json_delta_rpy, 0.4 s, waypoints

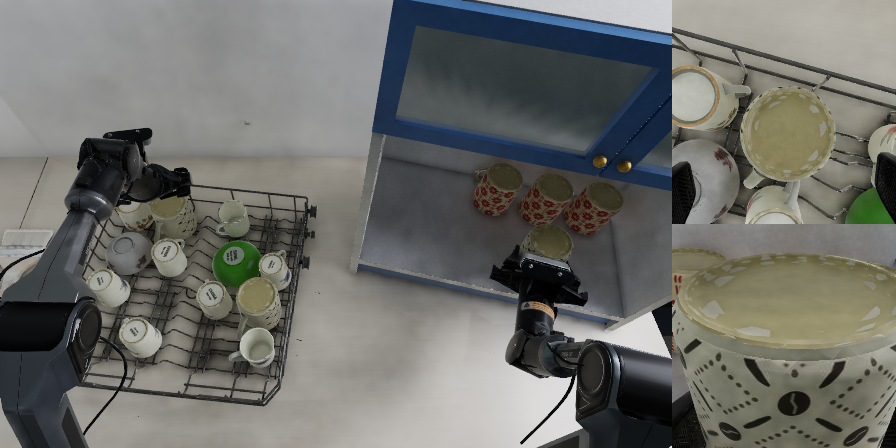R 358 -449 147, 87 -44 -24, -43 -90 12, 81. L 515 288 173, 38 6 -92, 15 -99 0, 99. Camera 11 -2 871, 52 -7 -85, -6 -100 4

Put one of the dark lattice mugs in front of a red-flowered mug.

{"right": {"position": {"x": -24.3, "y": -68.6, "z": 10.0}, "rotation": {"roll": 2.4, "pitch": -5.3, "yaw": -9.8}, "grip": 0.64}, "left": {"position": {"x": -4.1, "y": -1.8, "z": -12.0}, "rotation": {"roll": -0.7, "pitch": 2.1, "yaw": -0.2}}}
